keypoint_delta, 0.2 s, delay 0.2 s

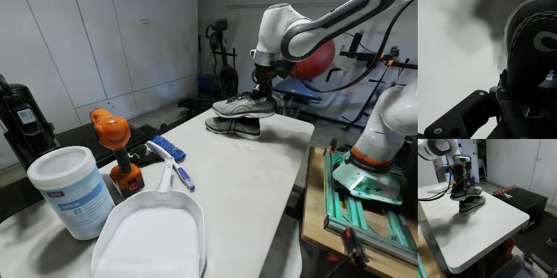R 234 273 747, 4 98 19, -53 18 -83, 21. Camera 451, 2 55 83, 100 -3 0

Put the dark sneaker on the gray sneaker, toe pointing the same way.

R499516505489502490512496524
